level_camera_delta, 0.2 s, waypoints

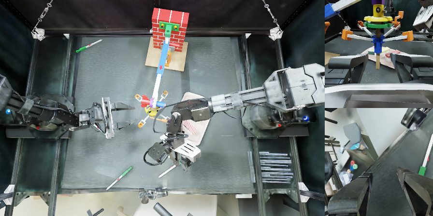R 77 710 -42, 9 64 -77, -64 63 45, 31. L -101 726 150, 98 9 16, 16 0 -99, 37. Camera 877, 1 97 23, 100 -1 0

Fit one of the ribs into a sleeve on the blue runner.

R510550500535483472499 L498504500501499502501
